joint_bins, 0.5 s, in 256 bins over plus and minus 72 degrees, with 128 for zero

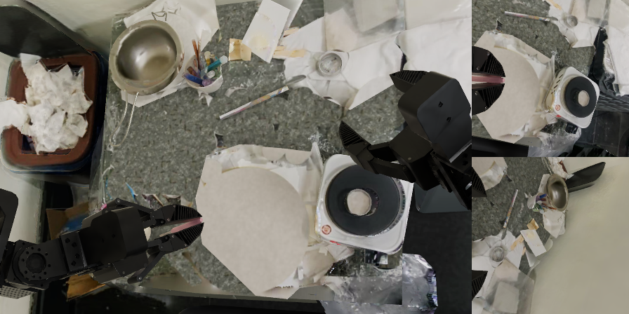R joints 10 -63 32 -115 -39 7 6, 378 -180 203, 60 60 -53, 71 -71 -1, 80. L joints -56 59 -109 -139 51 40 29, 222 53 177, 32 -50 -81, -93 -32 -17, 7. Camera 150 -198 859, 23 26 -94, 6 -96 -26

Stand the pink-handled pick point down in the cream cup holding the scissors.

128 128 128 128 128 128 128 215 146 167 121 137 85 56 111 0
